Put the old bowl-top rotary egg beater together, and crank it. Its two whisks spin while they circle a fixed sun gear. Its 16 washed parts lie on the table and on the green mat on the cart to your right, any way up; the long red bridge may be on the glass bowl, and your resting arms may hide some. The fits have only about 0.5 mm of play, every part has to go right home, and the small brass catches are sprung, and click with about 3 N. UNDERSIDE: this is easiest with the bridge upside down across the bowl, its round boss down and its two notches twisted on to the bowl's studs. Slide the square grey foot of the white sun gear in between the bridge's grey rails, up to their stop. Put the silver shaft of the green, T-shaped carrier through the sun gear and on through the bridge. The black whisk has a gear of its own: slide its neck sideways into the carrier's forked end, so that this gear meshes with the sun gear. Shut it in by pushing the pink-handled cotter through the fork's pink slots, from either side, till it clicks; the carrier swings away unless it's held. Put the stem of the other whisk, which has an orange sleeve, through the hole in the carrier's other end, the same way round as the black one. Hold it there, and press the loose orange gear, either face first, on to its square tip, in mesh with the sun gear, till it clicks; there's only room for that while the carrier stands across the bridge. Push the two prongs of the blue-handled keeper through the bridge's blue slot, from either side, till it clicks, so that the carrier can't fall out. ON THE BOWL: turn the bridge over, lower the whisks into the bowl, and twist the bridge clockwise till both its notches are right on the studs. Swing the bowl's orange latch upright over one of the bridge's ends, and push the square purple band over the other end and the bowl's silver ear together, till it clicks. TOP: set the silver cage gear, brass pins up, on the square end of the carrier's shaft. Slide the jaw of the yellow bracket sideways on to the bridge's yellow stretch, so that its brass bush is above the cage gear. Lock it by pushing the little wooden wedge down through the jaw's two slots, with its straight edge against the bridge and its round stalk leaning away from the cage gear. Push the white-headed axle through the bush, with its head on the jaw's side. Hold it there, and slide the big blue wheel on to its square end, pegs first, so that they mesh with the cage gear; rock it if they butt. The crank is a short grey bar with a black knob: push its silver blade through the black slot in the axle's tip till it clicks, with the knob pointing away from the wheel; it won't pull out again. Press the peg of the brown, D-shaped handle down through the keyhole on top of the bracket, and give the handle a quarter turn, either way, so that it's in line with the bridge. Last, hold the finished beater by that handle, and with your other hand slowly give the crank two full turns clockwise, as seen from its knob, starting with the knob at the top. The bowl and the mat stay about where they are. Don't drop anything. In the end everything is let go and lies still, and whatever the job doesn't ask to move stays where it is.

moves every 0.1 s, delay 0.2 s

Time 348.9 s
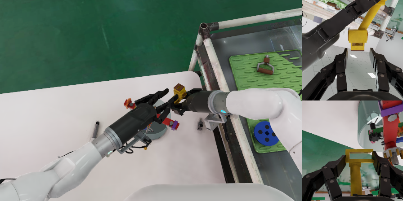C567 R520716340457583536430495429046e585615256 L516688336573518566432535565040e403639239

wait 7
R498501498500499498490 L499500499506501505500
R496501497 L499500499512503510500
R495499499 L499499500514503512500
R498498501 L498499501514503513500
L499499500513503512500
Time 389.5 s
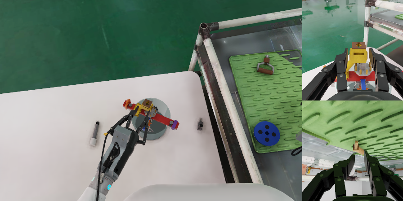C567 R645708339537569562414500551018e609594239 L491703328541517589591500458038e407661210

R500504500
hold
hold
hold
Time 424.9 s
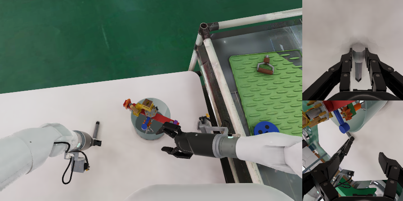C567 R505719303429566524540565435069e589602256 L436762312502598522401499513022e416617259

L500500500500499500479
hold
hold
hold
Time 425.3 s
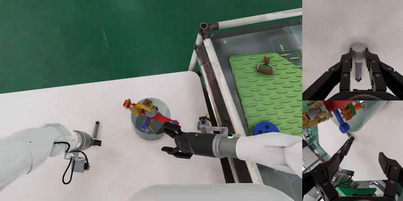C567 R505719303429566524540565435069e589602256 L436762312502598522401499512021e416617259

hold
R498496505506496498500 L500487502501503500490
R495493511512492496500 L501474503501505500490
R493490515514490495500 L501471515505510501490
R494491515514490495500 L501476522508515502490
R493491514514490494500 L504481522508518502490
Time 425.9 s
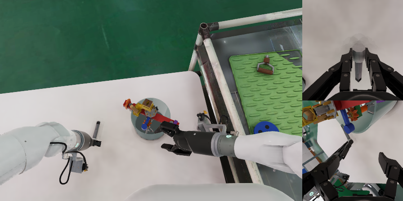C567 R504718306430566525547570446069e589601256 L437757312503597523402499518021e414613260

R492491513513490494500 L505481526509518502490
R492490514514490494500 L506481527510516501490e488495495
R493490514514490494500 L507482526509517502490e488497495
R493491513513490495500 L507481527509517502490
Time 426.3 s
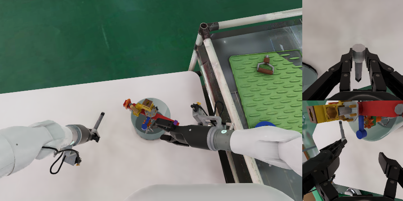C567 R502715311431567529559574469069e589600256 L438749320506594532409492541021e411608259

R494491515514490494500 L509481526510516501490
R493491515514490493500 L508479527511516501490
R492491513513490493500 L508480525510516502490
R492490514513490494500 L508479524510516503490
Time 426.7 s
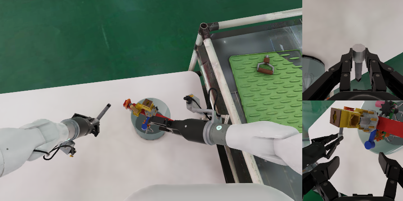C567 R499711317433566533569572496069e588599257 L442742330513589543424481563021e407607257

R492490513514490494500 L508478524510516503490
R495494508508494496500 L508478523510516503490
R497498502 L508477523510515502490
L510477521510516502490
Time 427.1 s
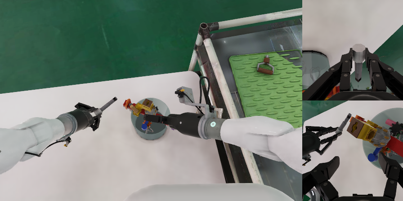C567 R497707322433566535573566516069e587598257 L445735339520584550442469575021e406604257

L511478519510516503490
L514477517510517503490e502493501
L512477516510517503490
L510478513510517505490
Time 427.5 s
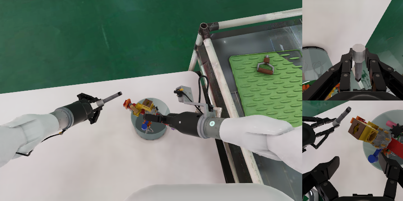C567 R497708322434566535574566516069e587597257 L449727345529578555462457581021e406601258

L513478511510517504490
L512478509509517503490
L509479507509517505490
L511480504509517505490
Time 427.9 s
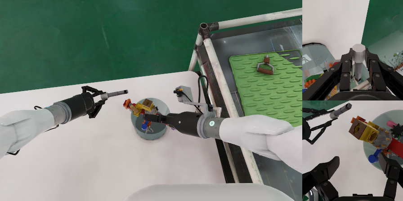C567 R496708322434566535574566516069e587597258 L453720349538573557485444582021e406600258

L514480503509517504490
L510482503508517505490
L511482502508517505490
L514484499508517506490
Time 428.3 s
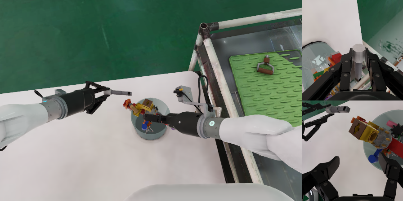C567 R496708322434566535574566516069e587597258 L457715350545570555506436576021e407599258

L515488497507516505490
L510492499505510503490
L508498499502505501490
L508504495
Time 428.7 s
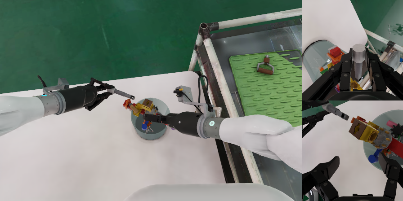C567 R496708322434566535574566516069e587597258 L461709350552568552527430566021e408598259

L509503496501502500490e496503498
L508503496e496503498
L505503497501501501490
L505503498
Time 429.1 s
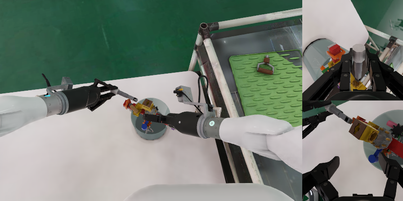C567 R496708322434566535574566516069e587597258 L465710348553568550531429563021e408599259

L506500499
L504498500
L502498501
L501497503
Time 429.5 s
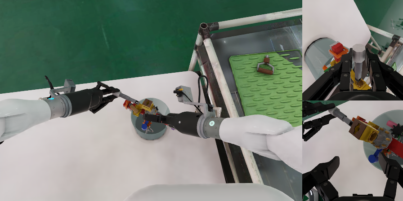C567 R496708322434566535574566516069e587597258 L466712347553569550532429563021e408599258

L501497503
L501497502
L501497502
L500498502
L500498501
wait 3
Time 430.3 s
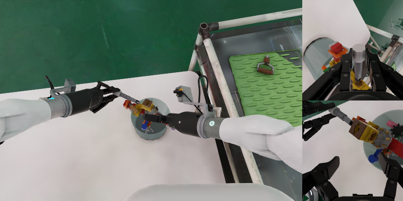C567 R496708322434566535574566516069e587597258 L466712347553568550532429563021e408599258

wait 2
L502499500
L504498499500499500490
L505499498
L505500497
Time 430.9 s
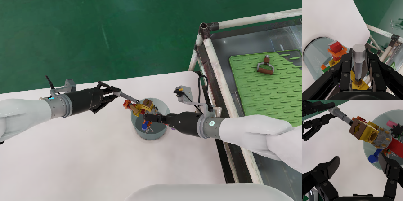C567 R496708322434566535574566516069e587597258 L467711347553568551532429563021e408599258

L503500498
L502500499
L501500500
L501501499
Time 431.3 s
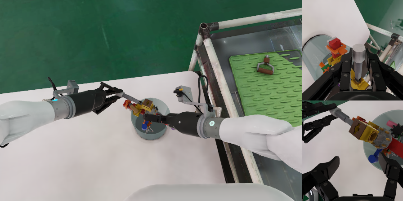C567 R496708322434566535574566516069e587597258 L469711346552568551531429563021e407598258

L502500499
L502500499
L503500499
L505500497
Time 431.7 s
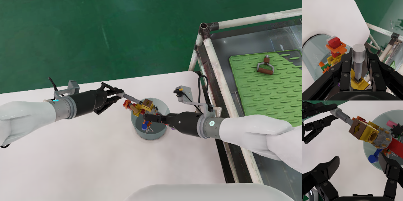C567 R496708322434566535574566516069e587597258 L470711346552568551531429563021e407598258

L506500497
L506500497
L506500497
L506500497
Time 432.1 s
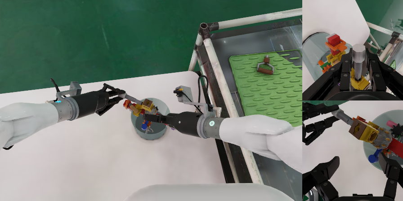C567 R496708322434566535574566516069e587597258 L472711345552568551531429563021e407597258

L506500498
L506500498
L505500497
L505500497
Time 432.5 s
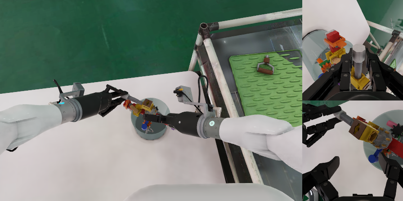C567 R496708322434566535574566516069e587597258 L474711344552568551531429563021e407597258

L506500497
L506500497
L506501497
L507501497
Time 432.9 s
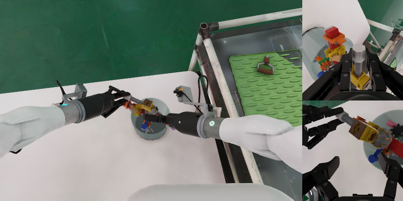C567 R496708322434566535574566516069e587597258 L476711343552568551532429563021e406597258

L507501496
L508501494
L509501494
L509502494
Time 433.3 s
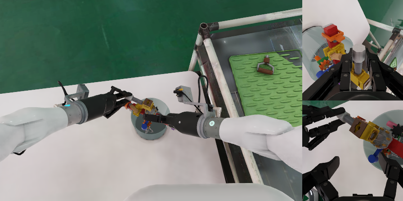C567 R496708322434566535574566516069e587597258 L478711342552568552532429563021e406597257

L510502494
L512502493
L500500500500500500490
L500500500
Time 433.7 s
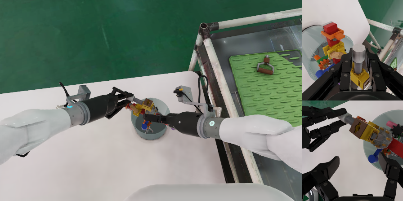C567 R496708322434566535574566516069e587597258 L480711341551569552532429563021e405598257

hold
L503501498
L502501498
L502501498
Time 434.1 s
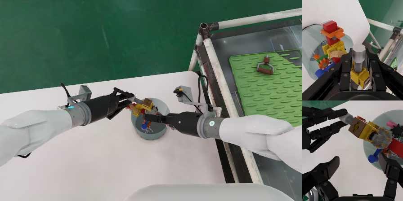C567 R496708322434566535574566516069e587597258 L480711341551569552532429563021e405598257

L502501498
L505501497
L507501496499501499490
L508501496
L509500496
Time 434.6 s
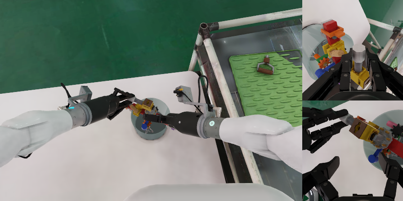C567 R496708322434566535574566516069e587597258 L480711341551569552532429563021e405599257

L507500497499500500490
L508500495
L508500495
L506500497499500499490
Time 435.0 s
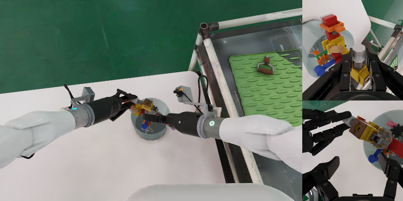C567 R496708322434566535574566516069e587597258 L483711340552569551531429564021e406599257

L508500497
L510501496
L510500495
L510501494
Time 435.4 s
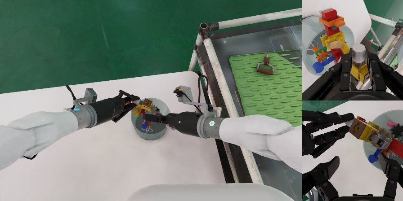C567 R496708322434566535574566516069e587597258 L485711339552569551531430564021e406599257

L505501497
L502500498
L502500498
L502500498
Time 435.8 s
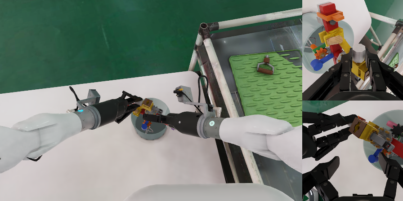C567 R496708322434566535574566516069e587597257 L487711338552569550531430564021e406600257

L502500498
L502500498
L502500499
L502500499
L502500499
L502500499
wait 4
R509491495500501501500
R519482490499502502500
R525483495497507507526
R524489500496512512526
R523495499495514514519
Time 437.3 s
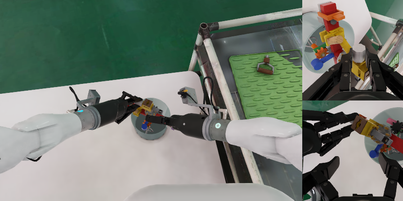C567 R500703320432565536572568514073e592596254 L487712338552569550531430564021e406600257

R525496498494515514505
R527494499493515513500
R528493499493514513500
R530492500493514513500
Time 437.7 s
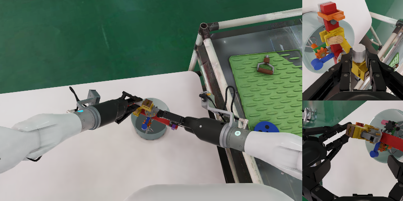C567 R509700320429555544560580496096e603602245 L487712338552569550531430564021e406600257

R532492499492514513500
R534491499492514512500
R534490498492513512500
R534489497491513512500
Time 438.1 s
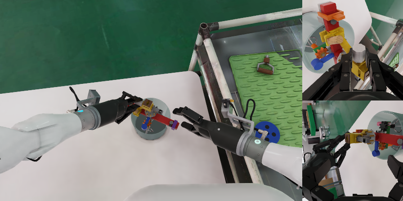C567 R519697319429547552542588477096e611605236 L487712338552569550531430564021e406600257

R535489496490513511500
R537488496490513511500
R536485497490512511500
R537486497490512511500
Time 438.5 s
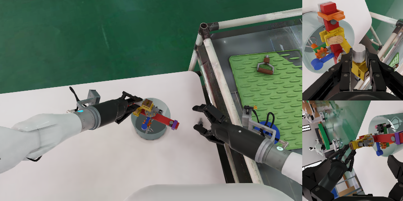C567 R534692318431543559518588457096e616603228 L487712338552569550531430564021e406600257

R537485497491511511500e511492478
R537486496490511511500e510492477
R538486496490511510500
R538487496490512509500
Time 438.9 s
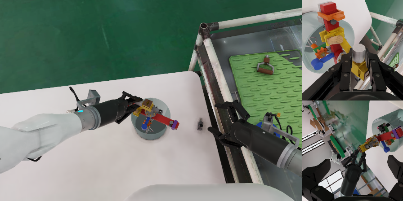C567 R548686317434542563495581441096e620599221 L487712338552569550531430564021e406600257

R539489496489512509500
R539492495489512509500
R539494495490511508500
R524497496494507505500
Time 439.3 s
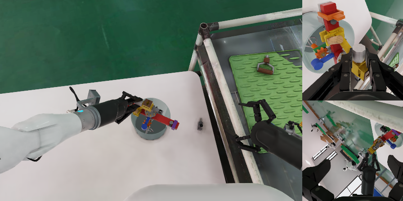C567 R560683315438543566476570432096e623596215 L487712338552569550531430564021e406600257

R524500497494507504500
R530503495490510507500
R525503497494507504500
R523505495493507504500
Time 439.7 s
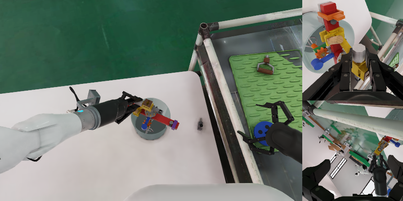C567 R571682314443546568462558428096e624593211 L487712338552569550531430564021e406600257

R527508493489510507500
R534515492488512506500
R531518492488512506500e501502494
R527523490487512506500e501503497
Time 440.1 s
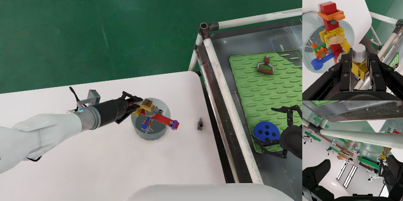C567 R584686312448552568446542427096e624592209 L487712338552569550531430564021e406600257

R527526490487512505500
R524528490486512506500
R520527492487511506500
R510517495492506503500
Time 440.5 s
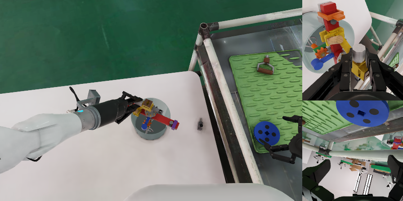C567 R593694308454559566432524431096e624592209 L487712338552569550531430564021e406600257

R506516495493505503500e499503503
R507516497492507504500e499504504
R508517497492506503500
R505511498495504502500
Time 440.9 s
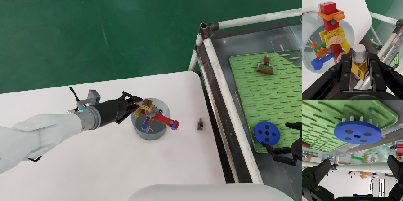C567 R598702306458566562422509438096e623594213 L487712338552569550531430564021e406600257

R501509500496502501500
R500509500497502501500
R499509502498502501500e499504503
R500509501498502501500
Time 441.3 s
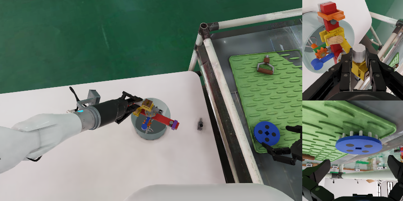C567 R600706306459569560420504441096e622595215 L487712338552569550531430564021e406600257

R500508502498502500500
R500508502497502501500
R499504502
R499503501
